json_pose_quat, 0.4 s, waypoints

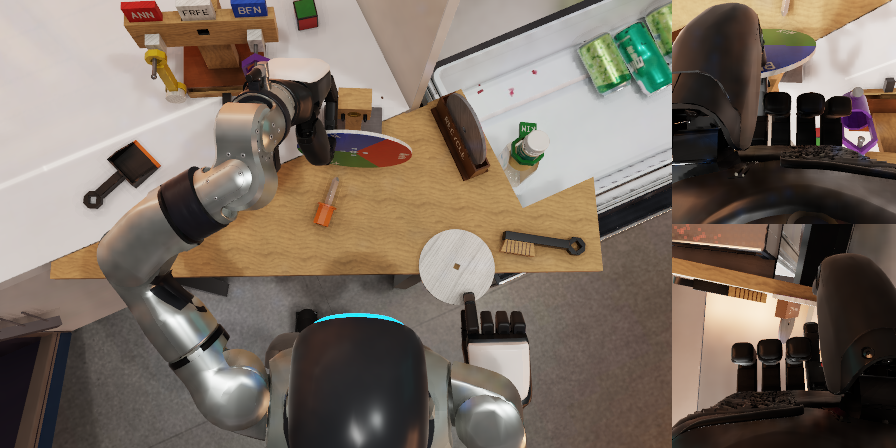R 105 -177 12, 74 45 -50, 50 14 86, 33, tips -65 75 186, -70 126 191, -56 85 122, -74 95 116, -93 101 109. L 327 31 175, -17 -45 -87, -98 14 13, 4, tips -23 -83 190, -25 -109 194, -29 -83 134, -49 -87 131, -70 -93 128. Camera 81 27 878, 18 0 -98, -1 -100 0
{"right": {"position": [0.105, -0.177, 0.012], "rotation": [0.214, 0.478, 0.723, 0.451], "gripper": 0.033, "thumb": [-0.065, 0.075, 0.186], "index": [-0.070, 0.126, 0.191], "middle": [-0.056, 0.085, 0.122], "ring": [-0.074, 0.095, 0.116], "little": [-0.093, 0.101, 0.109]}, "left": {"position": [0.327, 0.031, 0.175], "rotation": [0.224, 0.648, -0.719, 0.114], "gripper": 0.004, "thumb": [-0.023, -0.083, 0.190], "index": [-0.025, -0.109, 0.194], "middle": [-0.029, -0.083, 0.134], "ring": [-0.049, -0.087, 0.131], "little": [-0.070, -0.093, 0.128]}}

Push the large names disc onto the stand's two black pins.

{"right": {"gripper": 0.031, "thumb": [-0.065, 0.075, 0.187], "index": [-0.070, 0.127, 0.191]}, "left": {"position": [0.332, 0.031, 0.175], "rotation": [0.223, 0.649, -0.719, 0.115], "gripper": 0.000}}
